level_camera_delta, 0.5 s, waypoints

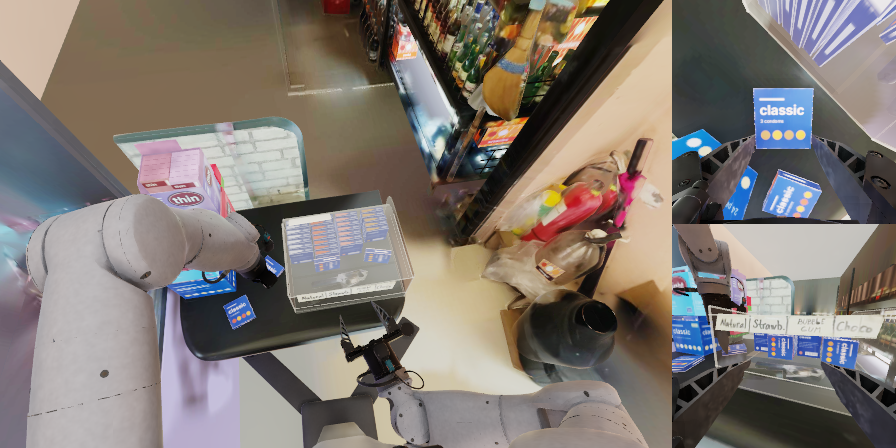R 52 786 189, -41 0 91, 91 0 41, 81. L -206 836 292, 2 100 5, 80 1 -60, 63. Camera 868, 0 88 48, 100 0 0

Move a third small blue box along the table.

R500500500500500500501 L519497394496490502497
